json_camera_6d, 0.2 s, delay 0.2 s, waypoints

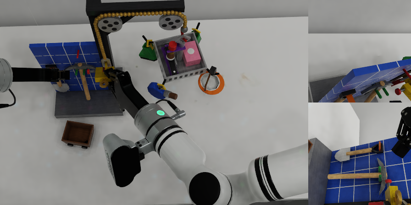R -88 -52 701, -54 -57 63, -2 -73 -68, 12. L -177 -54 682, 54 -6 84, 84 6 -54, 0. Camera 794, 0 -40 -92
{"right": {"position": [-0.088, -0.052, 0.701], "rotation": [-0.845, 0.378, -0.379, -0.021, -0.731, -0.682], "gripper": 0.012}, "left": {"position": [-0.177, -0.054, 0.682], "rotation": [0.020, -0.996, -0.081, 0.841, 0.060, -0.538], "gripper": 0.000}}

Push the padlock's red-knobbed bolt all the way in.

{"right": {"position": [-0.087, -0.055, 0.702], "rotation": [-0.846, 0.375, -0.378, -0.019, -0.731, -0.682], "gripper": 0.000}, "left": {"position": [-0.177, -0.054, 0.682], "rotation": [0.027, -0.996, -0.082, 0.839, 0.067, -0.540], "gripper": 0.000}}
